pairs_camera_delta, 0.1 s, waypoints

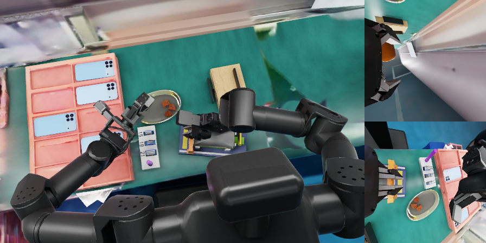R 20 37 1088, -50 19 84, 8 -96 26, 17. L -108 -93 984, 64 -76 -5, -7 0 -100, 96. Camera 1175, 0 -26 -97

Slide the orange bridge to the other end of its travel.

R: position x=+51 y=+5 z=+2 rotation rx=+0.4 ry=+0.0 rz=-0.3 grip=-1 | L: position x=+0 y=-1 z=+0 rotation rx=-0.3 ry=+0.0 rz=+0.2 grip=+1
